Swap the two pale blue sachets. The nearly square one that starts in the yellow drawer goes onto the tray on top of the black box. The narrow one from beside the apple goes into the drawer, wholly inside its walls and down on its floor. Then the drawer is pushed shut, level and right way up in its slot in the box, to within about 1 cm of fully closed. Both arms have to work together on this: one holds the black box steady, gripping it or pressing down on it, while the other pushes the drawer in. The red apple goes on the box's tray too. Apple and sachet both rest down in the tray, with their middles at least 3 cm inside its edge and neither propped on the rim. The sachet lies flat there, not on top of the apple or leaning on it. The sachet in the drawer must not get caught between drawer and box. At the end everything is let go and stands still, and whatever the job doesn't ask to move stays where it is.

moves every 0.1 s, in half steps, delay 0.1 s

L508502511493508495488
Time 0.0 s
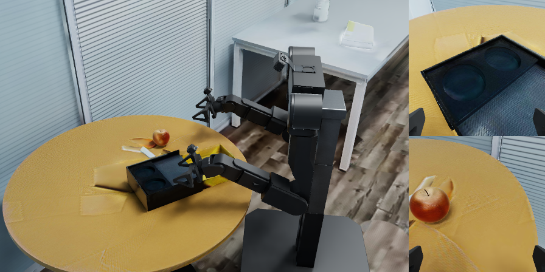C535 R488780702407535512513500599099e604794699 L473779589407534513514501599099e586794561

L513500519489518491488
L521498534482530488494
L529492539476536485500
L533490550472542484500
L531486554472546484500
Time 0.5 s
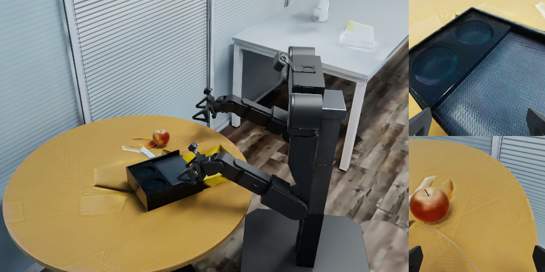C535 R488780702407535512513500599099e604794699 L480784597418551526537511592086e583791553

L529484555472548484500
L531488552469546482500
L531490554469546482500
L532492558471548482500
L529498553471546482500
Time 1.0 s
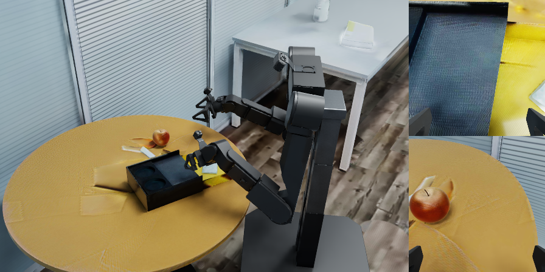C535 R488780702407535512513500599099e604794699 L490785612447575540575520563086e565785544

L527506551469546480500e388444478
L529508551469546478500e359406458
L526510541463546479500
L523512535463542481500
L523514537467540482500e367376515
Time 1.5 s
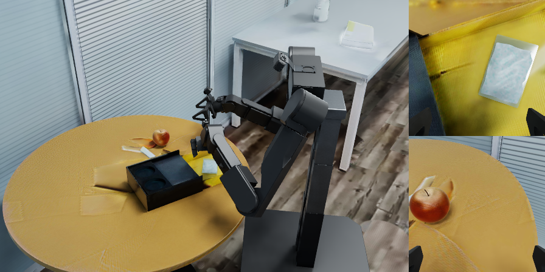C535 R488780702407535512513500599099e604794699 L501786627482592535597511520086e536767539

L520514528472534486500
L508510515474526489500
L510508515484514488500e449442527
L506506515487512496500e457448524
L496498503494504499500
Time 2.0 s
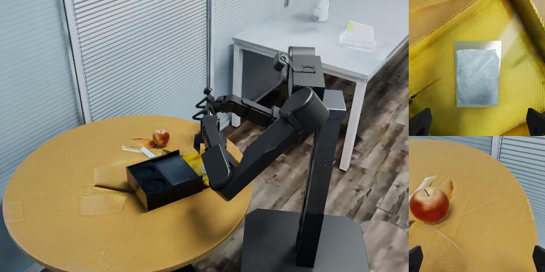C535 R488780702407535512513500599099e604794699 L506789633501598519600500493086e515748545

L494500499
hold
hold
hold
hold
hold
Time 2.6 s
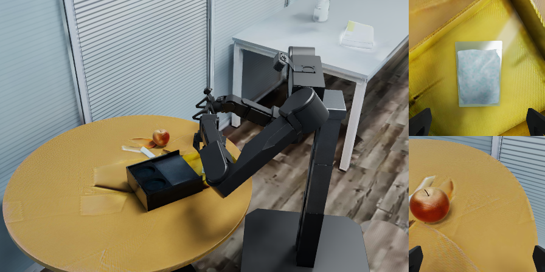C535 R488780702407535512513500599099e604794699 L506788633501599517600500492086e513745546

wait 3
L501522504
L501544508
L505564507e495498511
L513576506e494496513
L505564495494502501500
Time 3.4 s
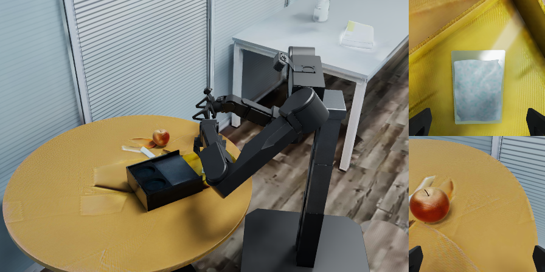C535 R488780702407535512513500599099e604794699 L507798635503598518600499492086e513746548

L494542501
L501532504
L504528503e491490509
L510526501e489484508
L501516496
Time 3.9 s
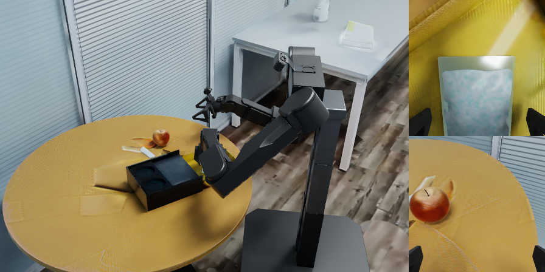C535 R488780702407535512513500599099e604794699 L507807635502598517600499492086e512746549

L496508501
L500510502
L502512502
L502512502e493490507
L500510502e491488507
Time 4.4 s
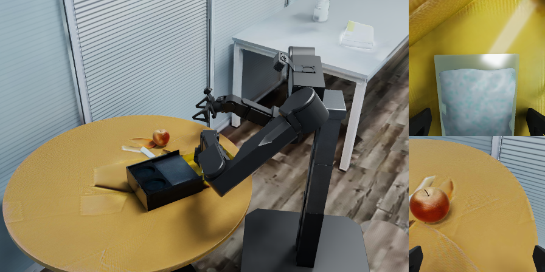C535 R488780702407535512513500599099e604794699 L506808636501598518600500493086e511744550

L505512495
L504508497
L504510497
L504510497
L502508498
L504508497
L504508497
L504508497
L504508497
L504508497
L504508497
L504508497
L504504497500500498495
L504500497500500498495
L504500497498500498493
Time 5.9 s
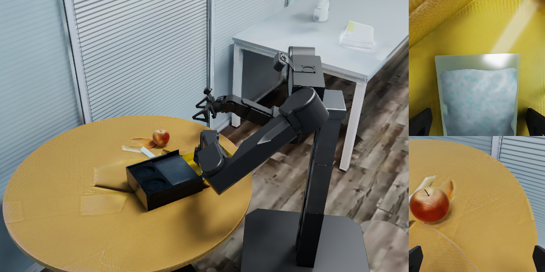C535 R488780702407535512513500599099e604794699 L506808636500598518600501492084e510742551

L504500497500502500493
L504500499500502500493
L504500497500502500493
L504500499500500500493
L504500499500500500493
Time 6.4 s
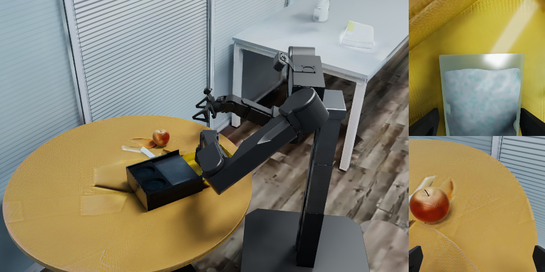C535 R488780702407535512513500599099e604794699 L505808636501598518600501493071e509742551

L506500499500502500493
L506500499500502500493
L506500501500502498493
L504500501500500498493
L502500500500500500493
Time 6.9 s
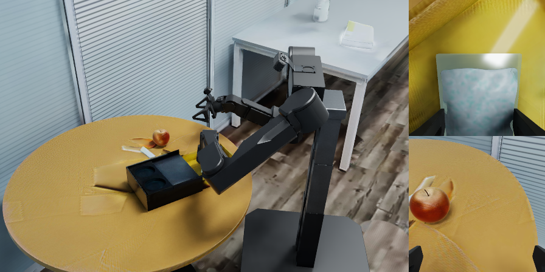C535 R488780702407535512513500599099e604794699 L505808636501598517600501492058e509742551

L504502499500500500493
L502500500500500500495
L504500501500500498495
R487504490499494494500 L502482498500502500506
R471510478500488488500 L497464494
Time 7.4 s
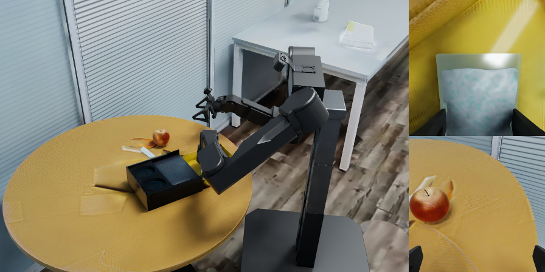C535 R488780701407536511512500599099e602793699 L506808635501599517600500492057e509741550

R447510463502480482500 L474432483502506502500
R431514452503472477500 L449410464503508504500
R427518453503472475500 L405398440503508510500
R430524457505472473500 L396404427505512509500e491390443
R438522460503476477500 L386428412501508508500e499398448
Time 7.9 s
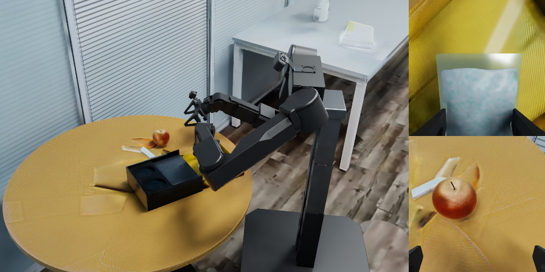C535 R475784690416553494492500600099e587792703 L502794627507598517598496479057e508731544

R448520471503482479500 L376442399497508508500
R465518480502486486500 L385470406499504504500
R476512487503490490500 L389490410499500504500
R490508497501496494500 L420506440499496504500
R494502501 L443508465499490506500
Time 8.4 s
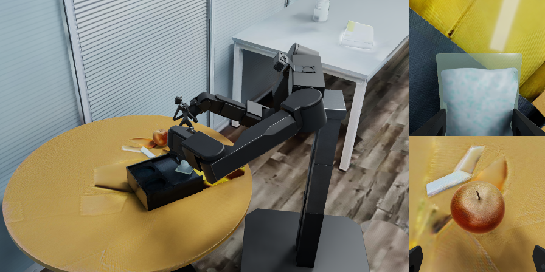C535 R466787684425564484479501598099e573788705 L481787607509598516594497467057e508717536

R498502502 L468516488501496506500
R499502504 L480522499
R498502502 L487526496
L490520501
L485506506
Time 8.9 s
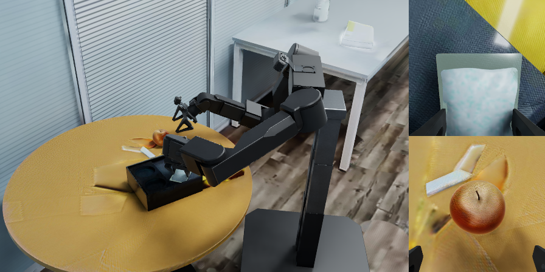C535 R465788684425564483479501598099e573787706 L477794603507599515595498469057e509719536

L485502506
L486500504
L488500502
L490500501
L490500501
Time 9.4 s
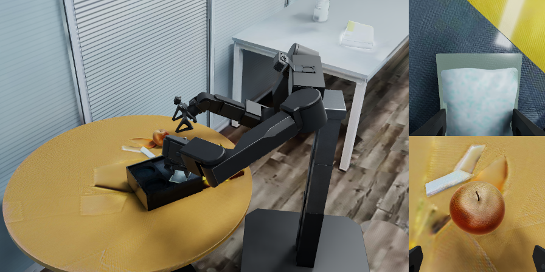C535 R465788684425564483479500598099e572787706 L477795603506598516595499468057e509721536

L490500501
L490498501
L492500501
L494500501
hold
hold
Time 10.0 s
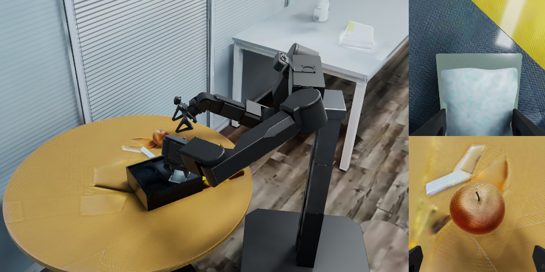C535 R465788684425564483479500598099e572787706 L476795603506598516595499469057e509721537

hold
hold
hold
R481512496501500494500 L500500500500500500519
R461524493502500488500 L500500500500500500519
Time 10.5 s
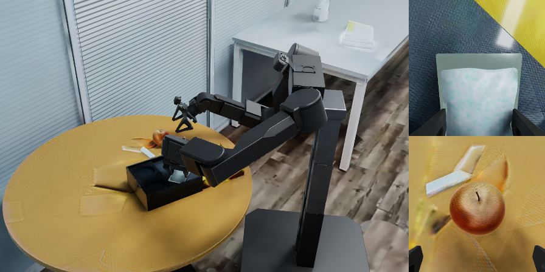C535 R465788684426565483479500598099e571787706 L476795604506598516595500469060e509721537

R442540487504500481500 L500500500500498500512
R437552482503500479500
R450556474502500482500 L500486498
R464548470500500484500 L499474494
R479538477501500490500 L484452474502498500500
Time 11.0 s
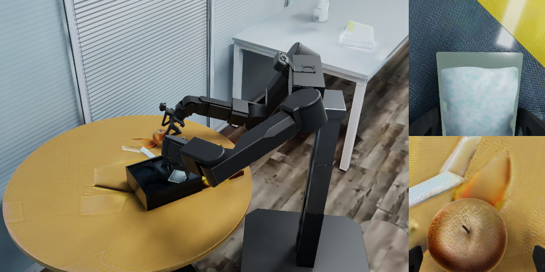C535 R452796683435574486479500598099e559781705 L475795604506598516595499470074e509720536

R481526480 L470436456502496502500
R489518479 L443428421505486505500
R491514481 L435434402506480503500
R495506478 L436448397506478501500
R497502480 L435450406506480501500
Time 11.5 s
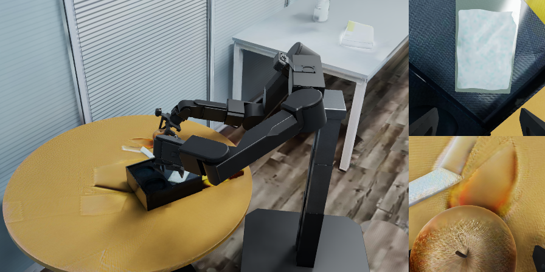C535 R449802683437576487479500598099e555780704 L469784589507598520597498475074e511713530

R497500480 L444458423506484501500
R497500480 L449464432504484503500
R498498482 L463472450503488504500
R500498486 L473476463503492504500
R499498494 L483480480503496504500
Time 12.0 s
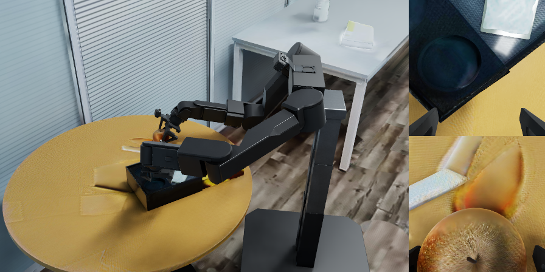C535 R449802681437576486478500598099e555780703 L459778575506597524599497485074e513710527

L489482491
L493484495
L496484497
L494484497
L495484495
L496486497
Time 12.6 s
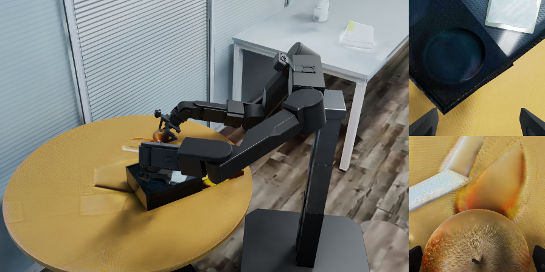C535 R449802680437576486478500598099e555780703 L458777573505597525599498486074e513710527

L498492498
hold
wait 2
R500500500500500498492
R500500500500500498492
R498498500500500500485
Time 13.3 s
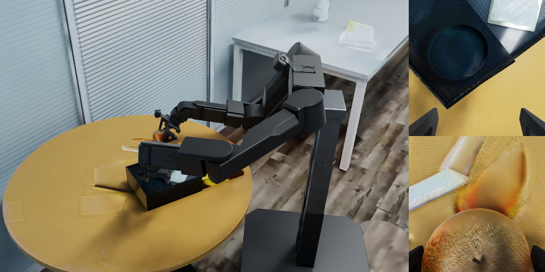C535 R449802680437577486478500598093e555780703 L457776573504597525599499487074e514709527

R500500502500500500485
R502502502500500500485
R500502502500500500486
R502502502500500500488
R502502502500500500491
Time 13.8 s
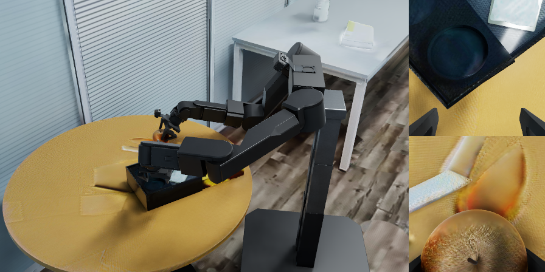C535 R449802680437577486478500598072e554780703 L457776573504597525599499487074e514709527

R500502502500500500492
R502504502500500498492
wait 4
R500490498
R501478494
R505454463500486502490
R505434433499474504490
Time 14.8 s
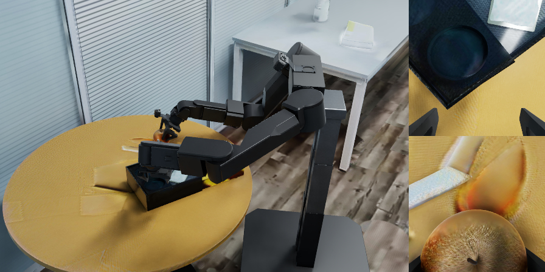C535 R450801680440579486477500597072e554779703 L457776573504597525599499486074e514709527

R505420402497458506490
R504416389497446508490
R508426388499444506490
R510438388501446504490
R511448386501444504490
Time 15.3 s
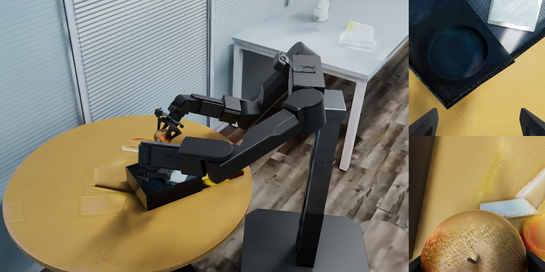C535 R453786657450577462440501580072e547775702 L457776573504597525599499486074e514709527

R513456381498444502490
R513468385500446500490e433442484
R515472383500446498490e429430481
R513492397506456499490
R510504404502466500490
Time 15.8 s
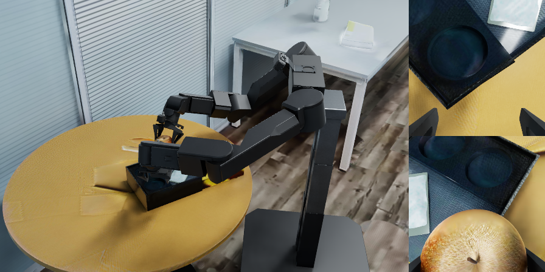C535 R458776629473576441409500541072e533763698 L457776573504597525599499486074e514709527

R512522434500480498490
R505528473501496496490
R500536498e495492511
R500544502e498492514
R500548516508500499490
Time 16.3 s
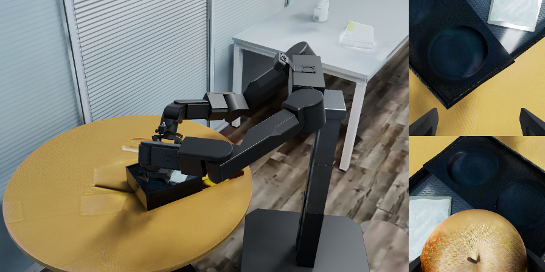C535 R460781615481575436404501529072e528759692 L457776573504597525599499486074e514709527

R493534521
R496526513
R499522510
R499514510
R499508510
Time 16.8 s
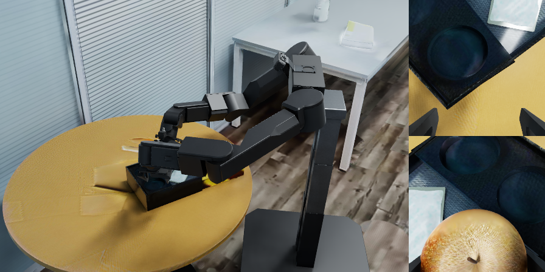C535 R459786616481576437405501530072e528758693 L457776573504597525599499486074e514709527

R499506510
R499506510
R499506510
R499504510
R499504508
R499502504
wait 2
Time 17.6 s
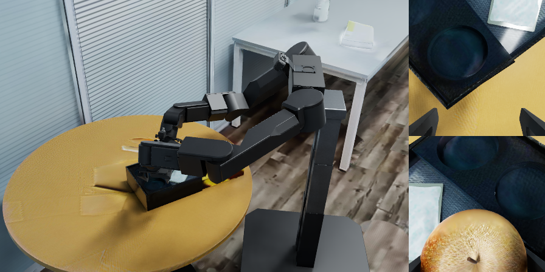C535 R459787617481576438405500530072e528758693 L457776573504597525599499486074e514709527

hold
R500500500500500500526
R500500500500500500526
R500500500500500500518
hold
hold
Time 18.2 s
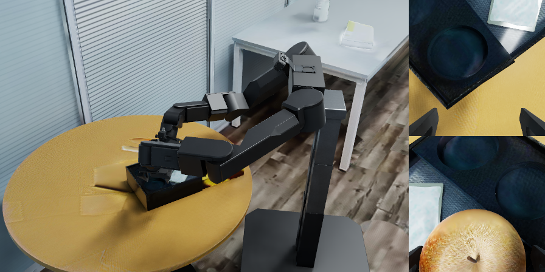C535 R459787617481576438405500530095e528759694 L457776573504597525599499486074e514709527

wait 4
R504480512500504500500
R505460526500510500500
R506440531496528501500
R505432538496542501500
R508432533492546503500
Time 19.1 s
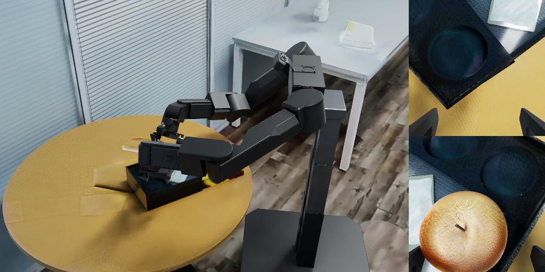C535 R459782624474580446411501545095e531761696 L457776573504597525599499486074e514709527

R504434534494552503500e526524515
R499442540496554503500e516512516
R496454549503550504500
R492476545498550500500
R487492542496550499500
